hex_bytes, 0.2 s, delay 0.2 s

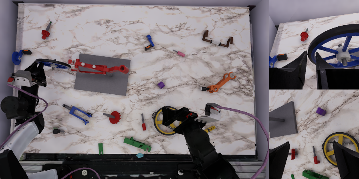R 156 671 -25, -13 59 79, 84 50 -23, 89. L -378 723 165, 11 1 99, 99 9 -11, 14. Camera 853, 1 100 8, 100 -1 0

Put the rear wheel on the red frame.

80080080080080080000080E8C77F8800800800FFF
